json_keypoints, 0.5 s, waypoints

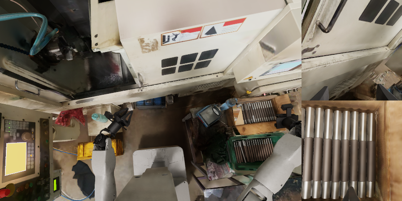R 354 -764 166, 49 -12 -87, 4 -99 16, 0. L 456 103 300, 71 -70 -11, -56 -65 50, 43. Base. Head -10 52. Camera 306 -72 1150, 23 5 -97, -10 -99 -8
{"right": {"points": [295.4, -748.7, 270.3, 353.2, -753.6, 164.9, 353.9, -773.4, 168.1]}, "left": {"points": [371.1, 187.0, 313.3, 438.5, 82.9, 316.0, 473.9, 124.0, 284.3]}, "base": [0.0, 0.0, 0.000], "head": [-0.174, 0.913]}

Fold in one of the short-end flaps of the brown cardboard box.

{"right": {"points": [266.0, -833.9, 308.1, 347.0, -822.2, 219.8, 348.8, -842.0, 221.1]}, "left": {"points": [371.9, 188.6, 313.2, 438.4, 83.7, 316.3, 474.7, 125.2, 284.2]}, "head": [-0.174, 0.915]}
